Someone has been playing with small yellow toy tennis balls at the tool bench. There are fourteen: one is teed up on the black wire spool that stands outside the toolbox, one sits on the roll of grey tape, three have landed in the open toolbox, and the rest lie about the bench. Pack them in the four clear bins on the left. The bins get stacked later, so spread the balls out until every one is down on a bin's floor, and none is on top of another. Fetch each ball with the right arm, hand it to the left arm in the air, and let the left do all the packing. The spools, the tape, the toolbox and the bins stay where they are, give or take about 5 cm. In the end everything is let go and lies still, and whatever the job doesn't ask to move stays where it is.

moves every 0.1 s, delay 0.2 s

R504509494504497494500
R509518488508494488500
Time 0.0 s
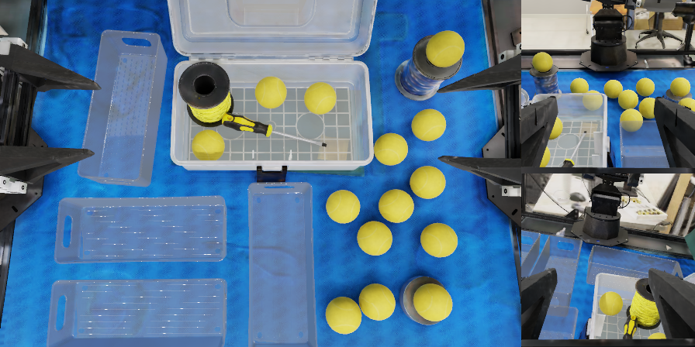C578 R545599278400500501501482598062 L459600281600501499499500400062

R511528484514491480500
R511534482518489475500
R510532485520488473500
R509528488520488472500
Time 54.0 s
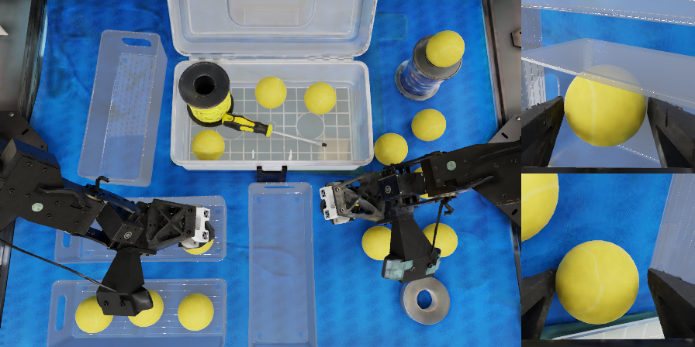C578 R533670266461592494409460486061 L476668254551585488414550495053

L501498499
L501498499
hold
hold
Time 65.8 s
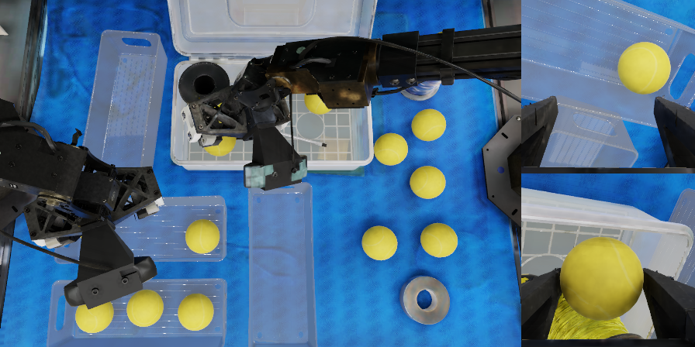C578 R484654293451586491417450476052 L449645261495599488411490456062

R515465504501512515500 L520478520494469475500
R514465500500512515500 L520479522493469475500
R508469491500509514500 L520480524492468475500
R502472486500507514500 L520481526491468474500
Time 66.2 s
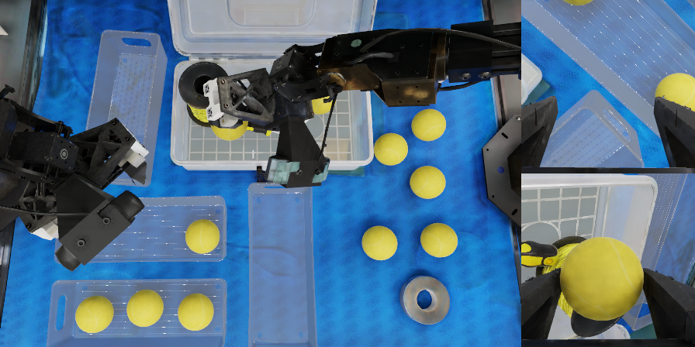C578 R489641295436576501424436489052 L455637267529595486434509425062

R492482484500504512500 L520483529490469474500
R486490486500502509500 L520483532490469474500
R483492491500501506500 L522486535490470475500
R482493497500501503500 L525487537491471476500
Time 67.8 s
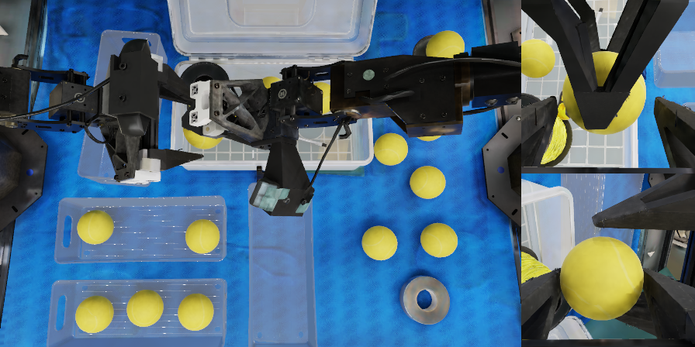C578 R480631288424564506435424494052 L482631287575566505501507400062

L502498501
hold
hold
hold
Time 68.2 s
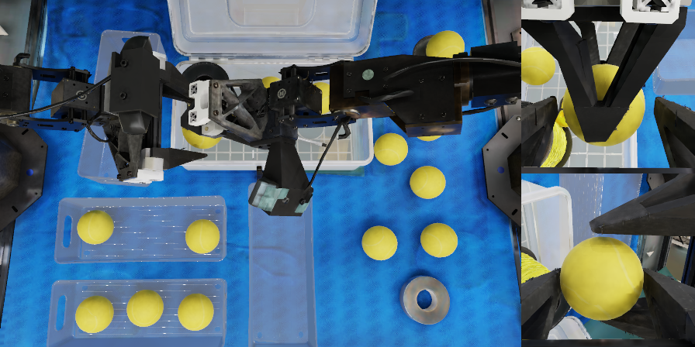C578 R480631288423564506436424494052 L483630288576565505501506400062

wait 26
L500500500501500500485
L500500500500500500485
L500499500500500500492
L500501499500500500494
L500501499500500500494
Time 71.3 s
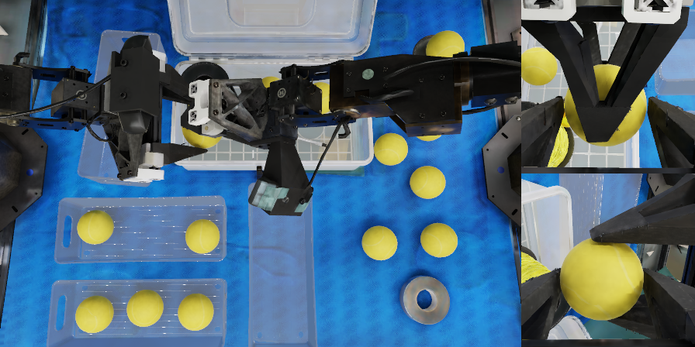C578 R480631289424564506436424494052 L483630288576565505501507400053

L500500499500500500494
L500500499500500500504
hold
hold
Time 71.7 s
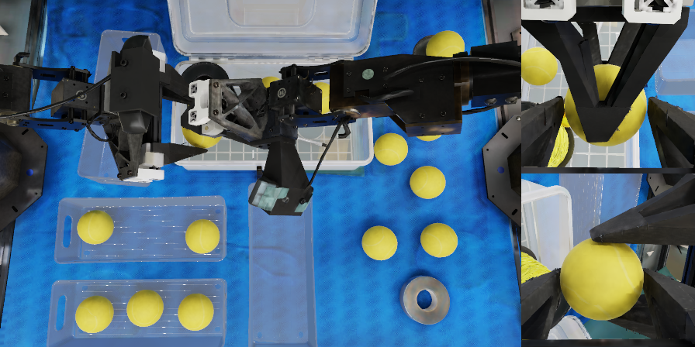C578 R480631289424564506436424494052 L483630288576565506502507400053

hold
hold
hold
R500500500500500500514
R500500499500500500510
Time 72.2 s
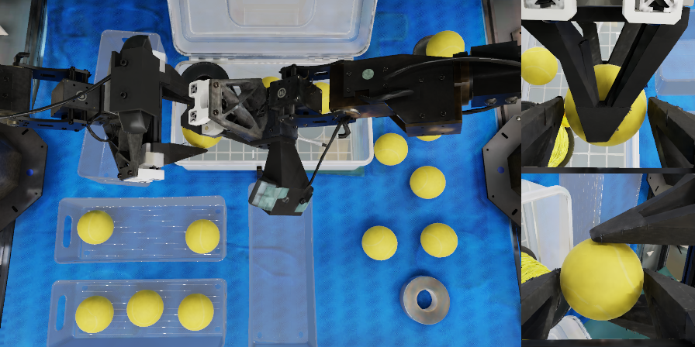C578 R480631289424564506436424494053 L483630288576565506502507400053

R507494500500500500507 L486505497502502502500
R514489500 L472510495504505504500
R526496510501502493500 L466516484512514509500
R535507519501504486500 L466521474518521514500
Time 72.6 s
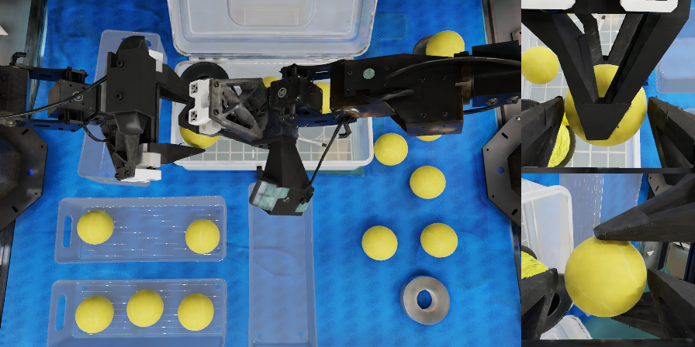C578 R482628288424565506435424494061 L478631287575566505498511401053

R536518528501507479500 L470523469522527517500
R535524534502508475500 L473522470523529517500
R531526534502507473500 L476522473523529517500
R527527533501507473500 L478521474522529516500
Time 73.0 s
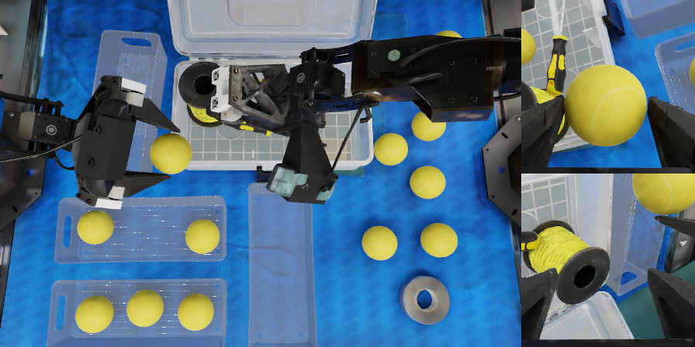C578 R494634297443581512418442499061 L469638276563577502463532413053

R525530531500506474500 L480521474521530516500
R523530531499506474500 L483520474520531515500
R521530528499505477500 L485520474518530514500
R519529526499504480500 L486520475516528512500
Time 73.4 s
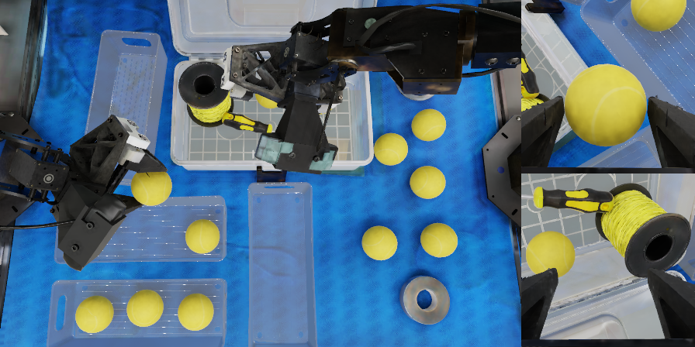C578 R502643306471595514405470507061 L461645267549587501428541444053

R514526520499503486500 L490521479513523510500
R510524516499502489500 L494523482510518508500
R506516510500500494500 L497515490506510505500
R504509506500500496500 L499508496503505503500
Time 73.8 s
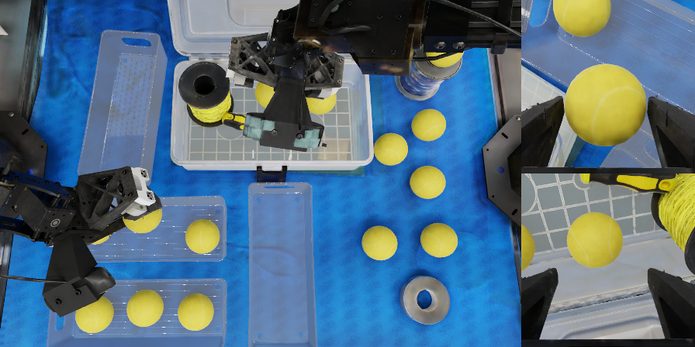C578 R506650312486598513402484511061 L458651260540591502413539469053

R503504504 L500502499
R502503503
R502502503
R502503503
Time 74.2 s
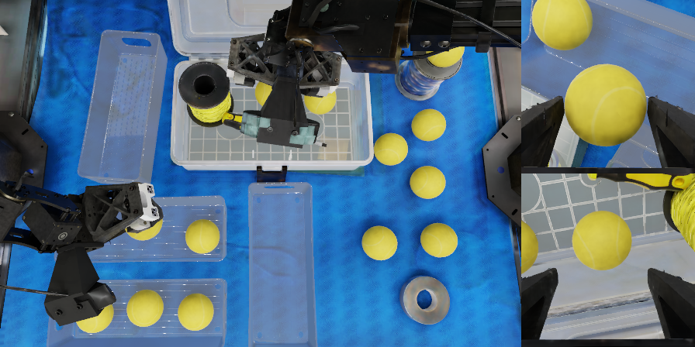C578 R506652313488598513402487511061 L458653259539592503411538474053

R502503503
R502502502
hold
hold
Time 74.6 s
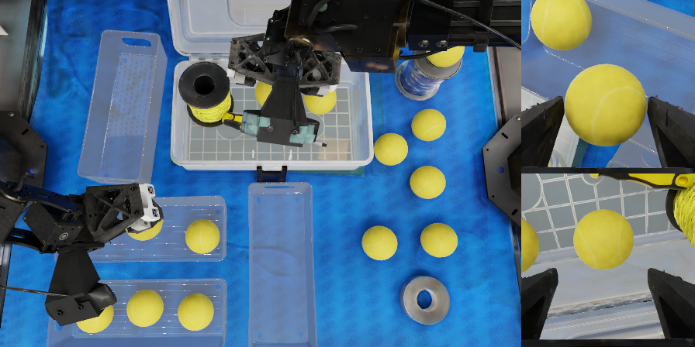C578 R507652314489598513401488511061 L458653259538592503411538474053

hold
R503515501 L501515502
R506530501 L502529503501501499500
R506540503 L505536504
R502540504 L508536504
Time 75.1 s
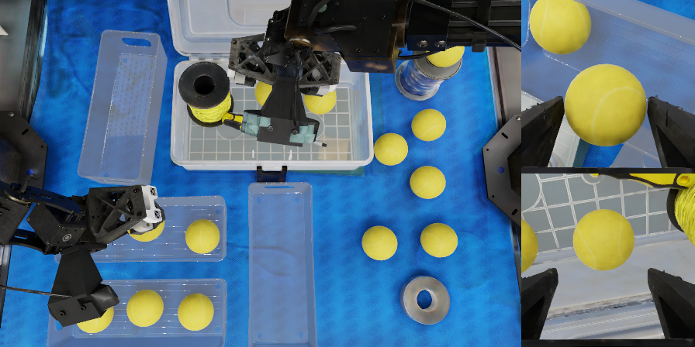C578 R507658314489598514401487511061 L459658259539592503411539476053

R497530505 L510526504
R494522505 L510518503
R495511503 L506509503
R496503501 L504502502
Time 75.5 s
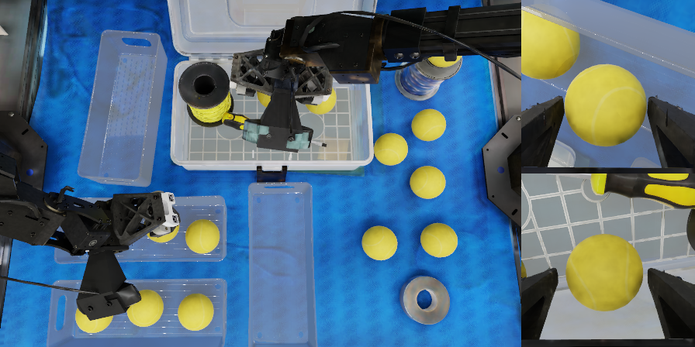C578 R506667316490599513401488511061 L462667259539592503411539477053

R498500501 L502500502
L500500502
L500500503
L500500503
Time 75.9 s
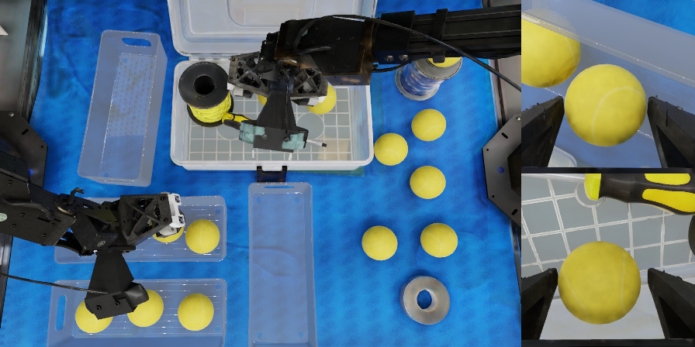C578 R505668316490599513401488511061 L464667259539592503411539477053

L500500502
hold
hold
hold
R500499500500500500485 L500499500500500500514
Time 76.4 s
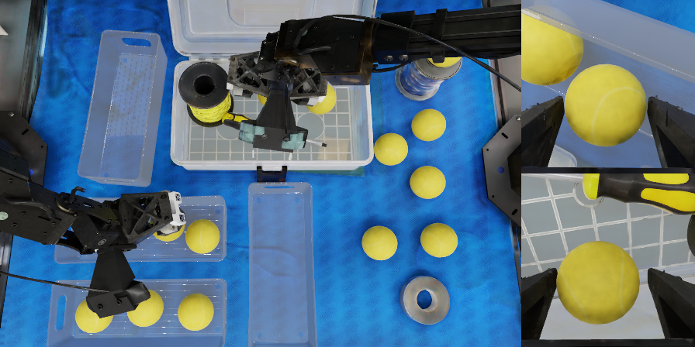C578 R505668316490599513401488511061 L464667259539592503411539476053

R500498499500500501485 L499499500500500500510
R500499499500500500491 L499499500500500500507
R500498499500500500495
R502488498500499500495 L493483500498498499500
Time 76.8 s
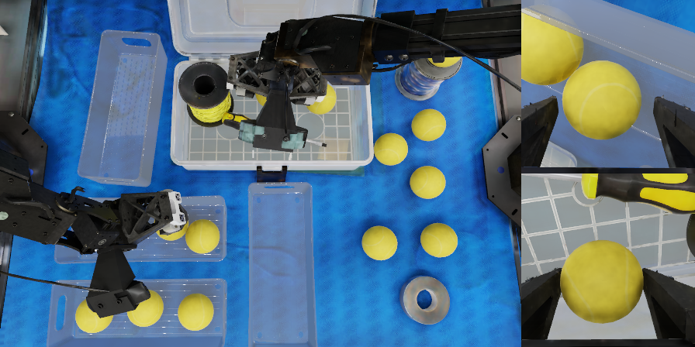C578 R505668316489599513401488511052 L464667259539592504411539476062

R503478496500499501495 L488468500496496497500
R501464483501499508505 L493458506489484493500
R500455470502498516500 L501456511483475490500
R501457456501496523500 L509461516479469489500
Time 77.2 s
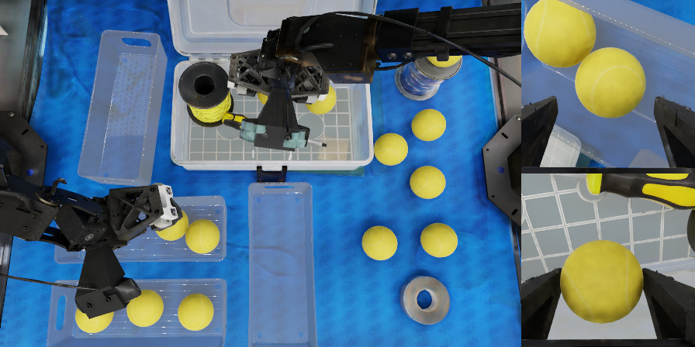C578 R506661315485598514402483511052 L462655260545589500418542461062

R500461447500495528500 L514467519477467489500
R500465446498495530500 L518472519476468489500
R500467447497495531500 L522473518475469488500
R498469447495494529500 L526472518475469487500
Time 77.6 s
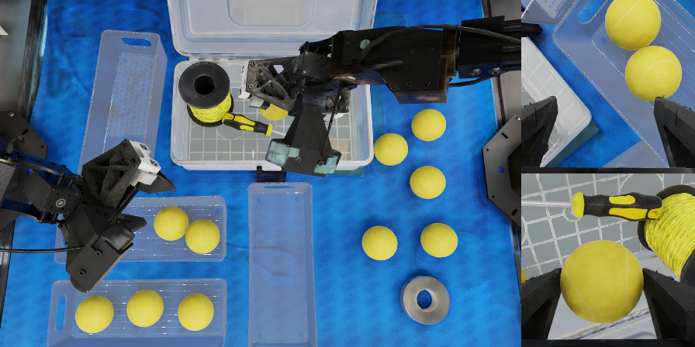C578 R505647298453587513413452506052 L467643267557582497447534422062

R497469447494492528500 L530470518474470486500
R493472454494493522500 L537470520474472486500
R489474461494494517500 L542469522473473486500
R484481476495496509500 L551480517481481490500
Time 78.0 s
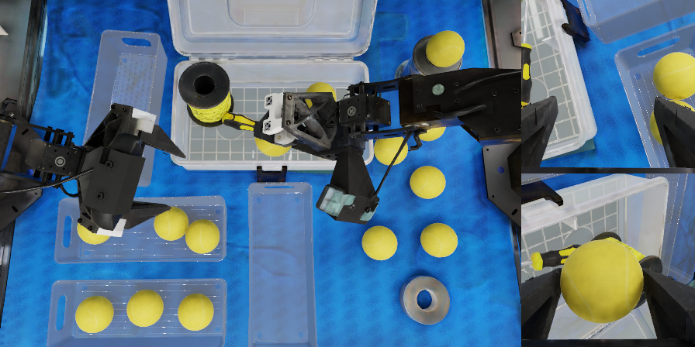C578 R502636282427568504432427502052 L477634274571571496485510402062

R482485488497498504500 L558490510489489494500
R485490494 L554498503495495497500
R492497496 L547501501498498498500
R497502497 L529500500
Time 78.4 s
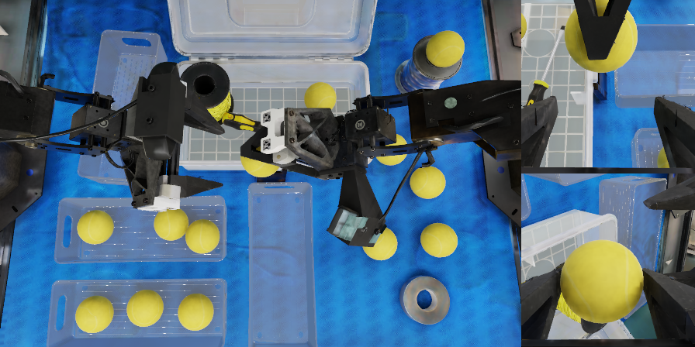C578 R497631278423563500437423502052 L495631277575566497500496400062

R498502497 L515498500
R499502497 L507497500
R499502497 L505497500
R498501497 L505497500
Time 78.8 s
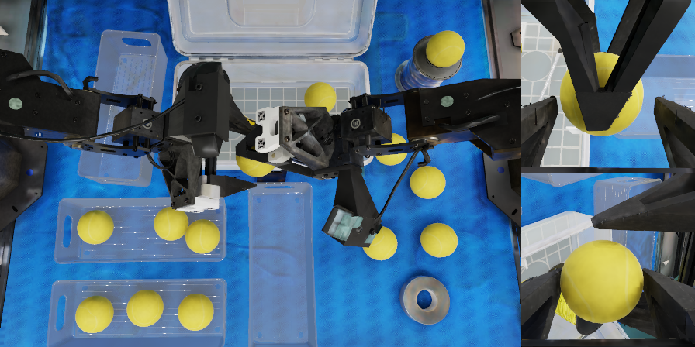C578 R497631278423564500436423502052 L499631277576565497500496400062

R499501498 L503497501
L502499500
hold
hold
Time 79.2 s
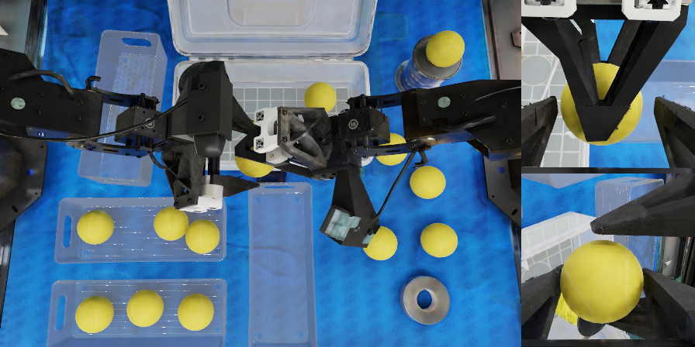C578 R497631278423564500436423503052 L500631277576565497500496400062

hold
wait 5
L500499501500500500485
L500500501500500500485
L500500500500500500492
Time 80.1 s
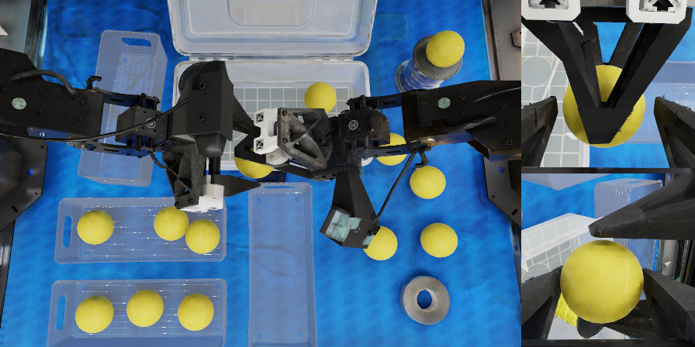C578 R497631278423564499436423503052 L500631277576565497500496400054

L500500501500500500494
L500500501500499500494
L500500500500500500494
L500500500500500500505
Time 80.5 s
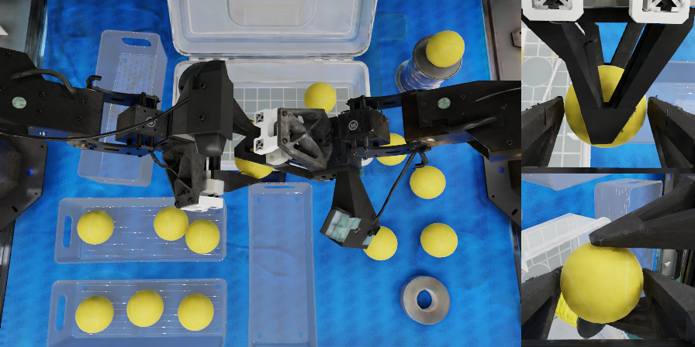C578 R497631278423564499436423503052 L500631277576565497500496400053

R500500500500501499514 L500499500
R500499500500501500510 L499501500
R506494499500500500507 L485503497503503502500
R512489499 L470505495505507504500
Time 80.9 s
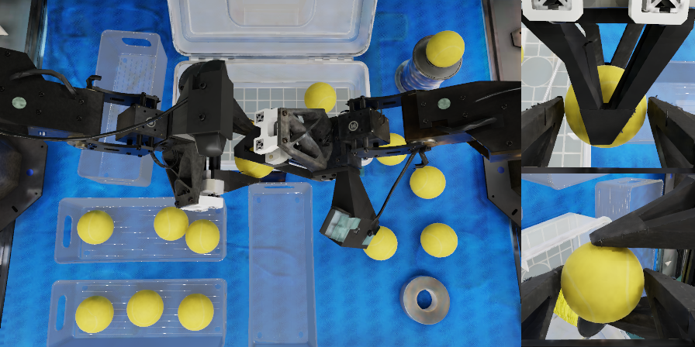C578 R497631278423564500436423503061 L500631278576565498500496400053

R526491495500498497500 L457507489511517509500
R537499489500497492500 L451506483516524513500
R544508483501495488500 L453506480517529515500
R547513479501494485500 L456508478518532516500
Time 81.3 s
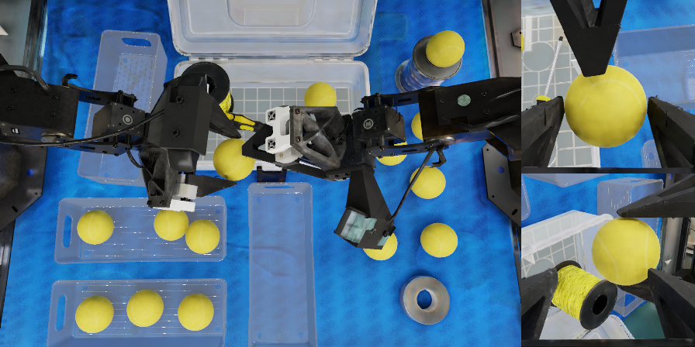C578 R503629276425566499434425502061 L489631276570571494483509402053

R549518478502493482500 L459510479516533516500
R549521479503493481500 L461509480515534515500
R548523479503492480500 L464508481514535514500
R548523479504491479500 L467506480513535513500
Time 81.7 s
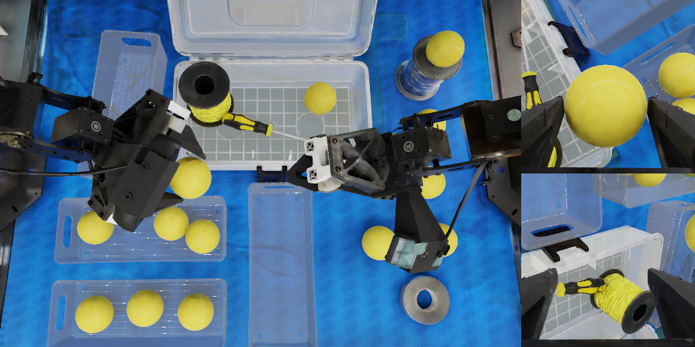C578 R519634268440579494421439494061 L475634270552585487442523422053

R547524480505490479500 L468508480511536513500
R547525480505489479500 L468509480510537513500
R544526482505489481500 L468513480508537513500
R542526483505490483500 L468517479507537513500
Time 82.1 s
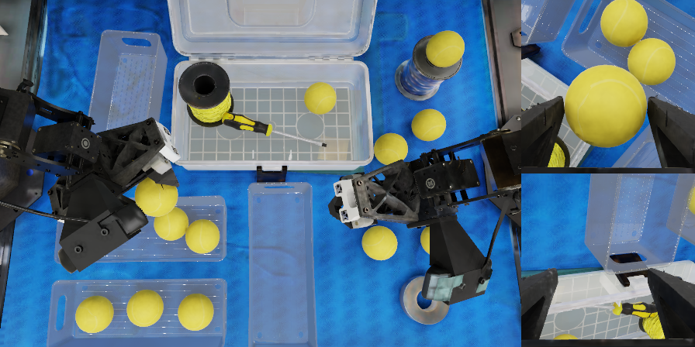C578 R534641260461592492410460482061 L464636264532593482411523460053

R537526485505491486500 L471522479505535512500
R533525487505491489500 L473526480504534512500
R525523492504493491500 L479530484503527511500
R519523495504495493500 L482534487502522510500
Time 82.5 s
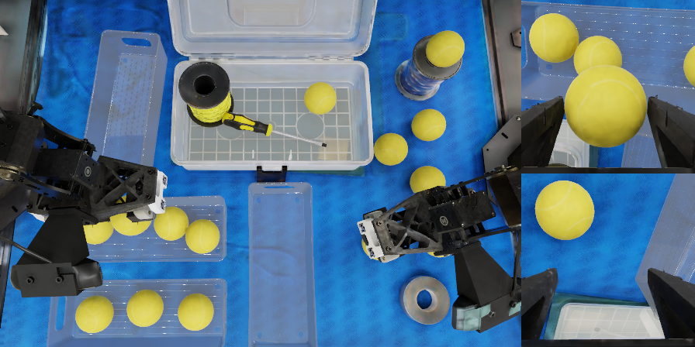C578 R546648253476597492408475469061 L456642258512597481401514506053

R512517500503498495500 L486525492501512507500
R508511502502499497500 L489514495500505505500
R506507504502500497500 L491507497500502504500
R506506504502500497500 L491506498500502504500
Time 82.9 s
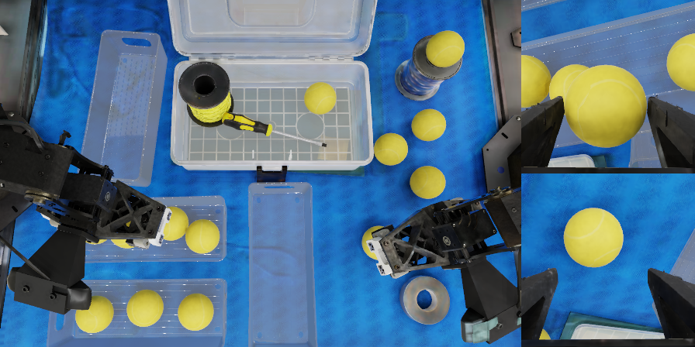C578 R549653251481598493409479465061 L454649256504598481403508523053

R505505504502500497500 L491506498500501504500
R505505504 L492505498500501503500
R504504503 L493504498
R503502502 L495503498
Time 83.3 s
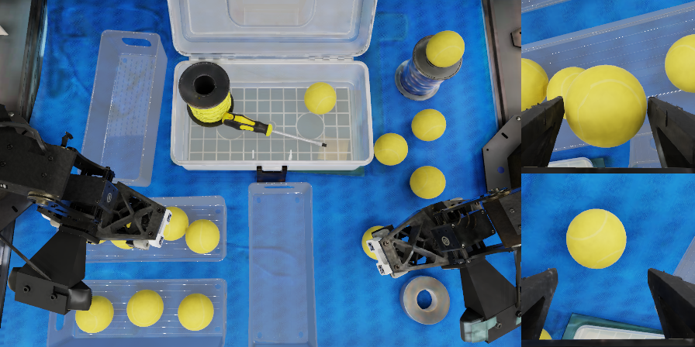C578 R550653251482598493408481464061 L453650256502598481403507524053

L497502499
hold
hold
hold
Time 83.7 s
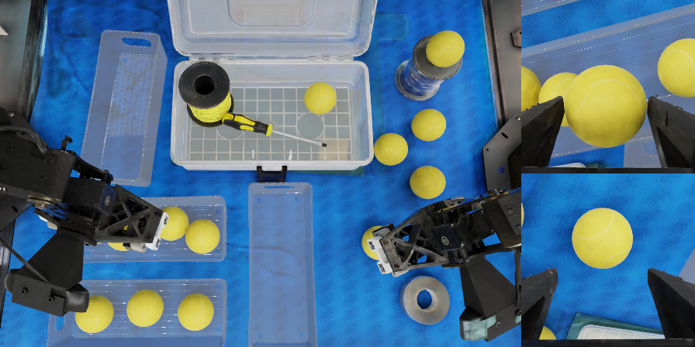C578 R550654252483598494408482464061 L451651255501598481403505525053

R498514499 L500514498
R496528498 L499529496500501500500
R494535498 L501536494
R494535498 L500537493
R495527498 L501528495
R497519499 L500520496
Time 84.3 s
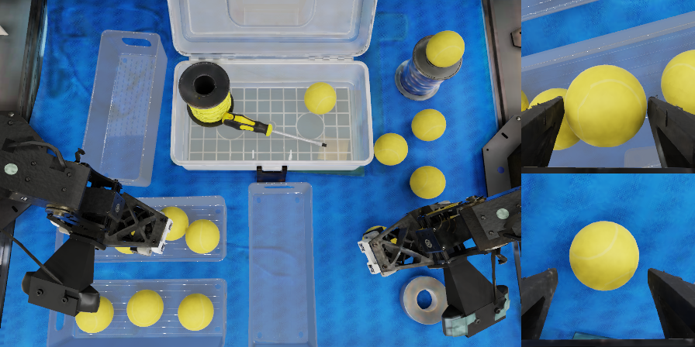C578 R549665251484599494408483464061 L451662253500598482403505525053

R498509499 L500510498
R499503500 L500504500
hold
hold
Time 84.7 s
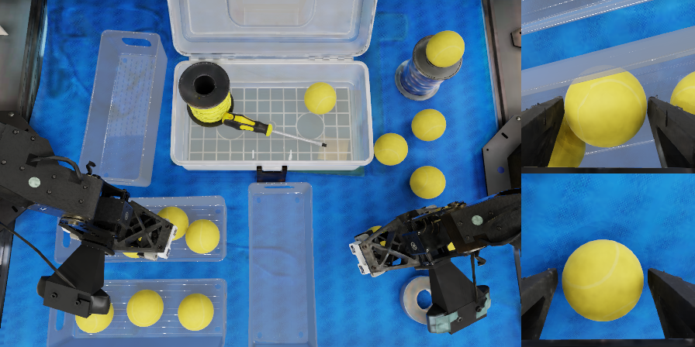C578 R548669251484599494408483464061 L451667252500598481403505525053

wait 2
R500500500500500501485 L501500500500500500514
R500500500500500501485 L500500501500500500510
R500499500500500500491 L500499500500501500507
R500498500500500500494
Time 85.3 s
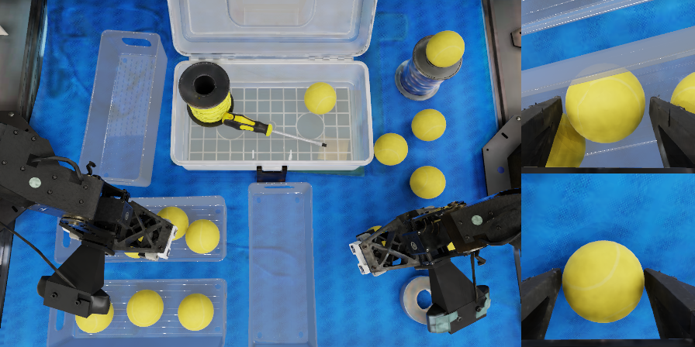C578 R548670251483598494408482464052 L451667252500598481404505526062

R501491500500500500494 L501482503499496499500
R502484501500500501494 L503466507499492498500
R497474504498502504504 L513453512498478493500
R493467508497504507500 L523447516496467490500
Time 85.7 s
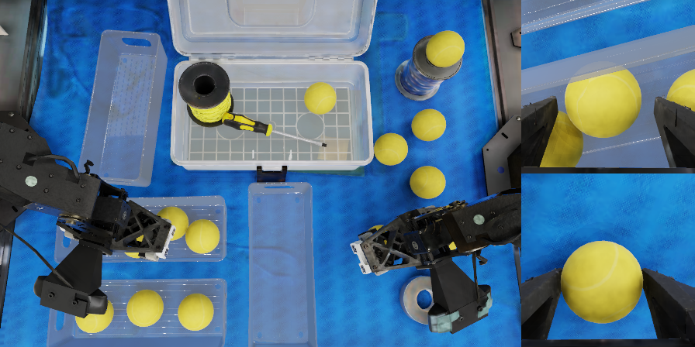C578 R549668251484599494408483464052 L450662253500598481403505523062

R484465515495509512500 L531452517494462488500
R476465522494512515500 L534459518493461487500
R472468525494514518500 L537467516492461487500
R471470525494514520500 L539470516490461486500
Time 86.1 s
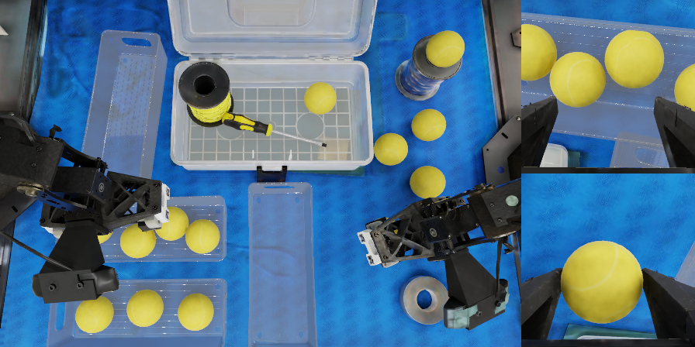C578 R545656255471595491409470472052 L458648259519596480404514478062

R471472524494513521500 L541472516488462486500
R470472523494512522500 L542473517487462485500
R469472524495512522500 L544475517486463485500
R468472525495512522500 L545475517485464484500
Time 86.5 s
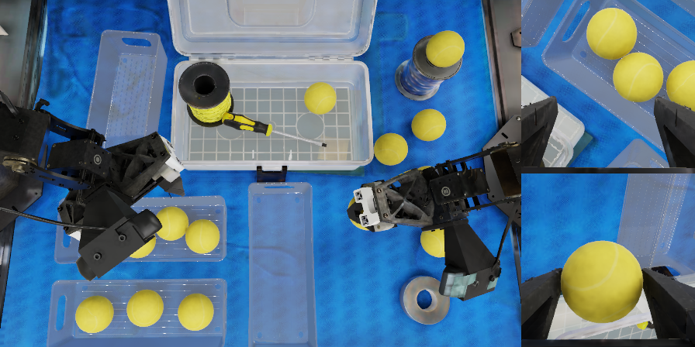C578 R535647263448585491416447488052 L470640264541589482429519433062

R467473524496510519500 L548477517483464483500
R468473522496510517500 L551478518482465483500
R469475516497507513500 L557479519481468483500
R468476511498505510500 L562480521481469482500
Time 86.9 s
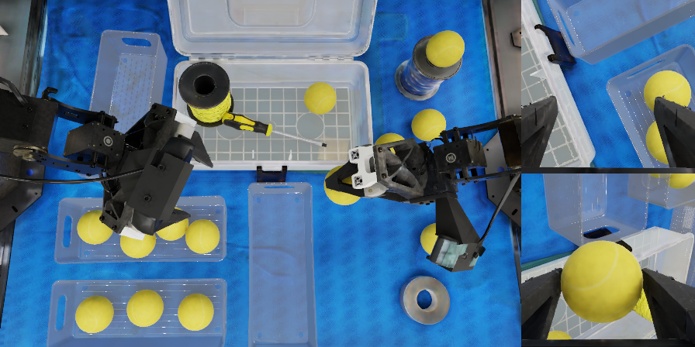C578 R526639271429571495429429501052 L485635269562578488470510405062

R471480507499503506500 L565485517487479486500
R474482504499502504500 L566489510494489490500
R482487502499502502500 L558493505498496495500
R489490502 L550493503500498496500
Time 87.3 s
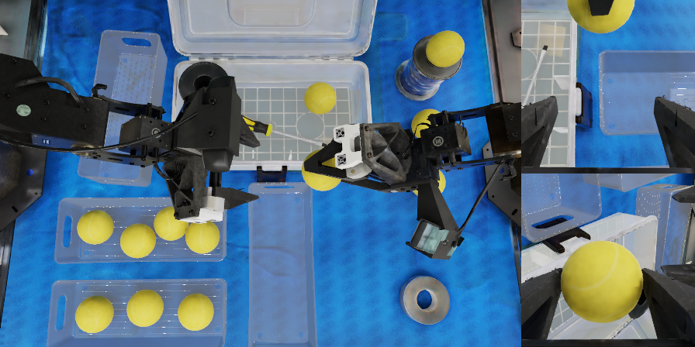C578 R517633274424565497435424504052 L505633274574567495499493400062

R492493502 L531491503501499496500
R493493502 L516490503501499496500
R494494502 L508488503501500497500
R494494501 L507488502500500497500
